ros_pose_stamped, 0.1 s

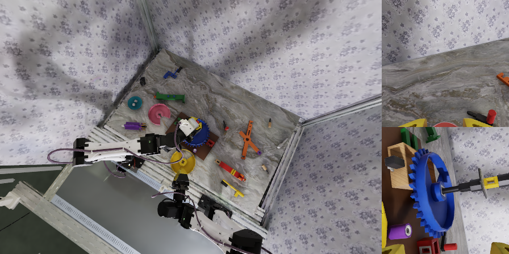R 95 -29 155, 87 44 -21, 31 -18 93, 50. L 332 15 292, 91 -34 -25, -35 -94 1, 19. Camera 168 -44 942, 20 11 -97, 50 -87 0
right_pose: {position: {x: 0.0954, y: -0.0290, z: 0.1554}, orientation: {x: 0.500, y: 0.594, z: 0.581, w: 0.245}}
right_gripper: {position: 0.0495}
left_pose: {position: {x: 0.3324, y: 0.0148, z: 0.2919}, orientation: {x: 0.777, y: -0.136, z: 0.604, w: 0.110}}
left_gripper: {position: 0.0194}

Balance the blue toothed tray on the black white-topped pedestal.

left_pose: {position: {x: 0.3330, y: 0.0161, z: 0.2831}, orientation: {x: 0.775, y: -0.131, z: 0.609, w: 0.110}}
left_gripper: {position: 0.0000}
